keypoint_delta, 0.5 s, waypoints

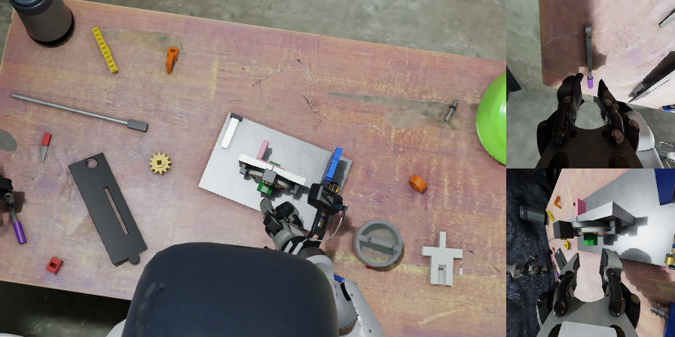R 36 1211 115, -36 60 72, 65 71 -27, 38. L -498 1250 123, 10 96 -27, 93 0 37, 25. Camera 1303, 0 99 15, 100 0 0

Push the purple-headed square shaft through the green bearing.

R500500500503503499497497501 L503539486504499501496499497
